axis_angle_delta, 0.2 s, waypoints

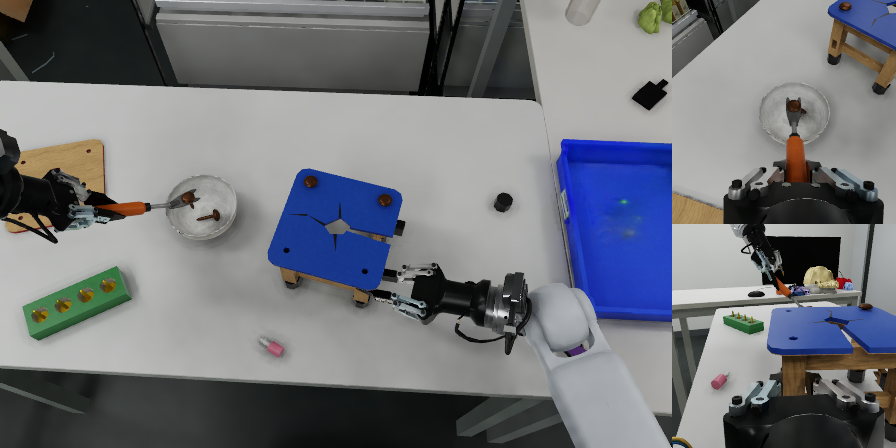R 479 -8 86, 20 95 -24, 98 -21 0, 24. L 549 387 139, 31 -45 -84, -84 -54 -2, 21. Camera 167 14 896, 45 3 -89, 7 -100 0

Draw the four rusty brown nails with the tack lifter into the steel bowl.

right position: -0.2 0.2 -0.1; rotation: -0.26 0.51 0.82 0.4; gripper: 0.0
left position: 0.7 -0.9 1.0; rotation: 0.83 0.51 -0.21 9.6; gripper: 0.0
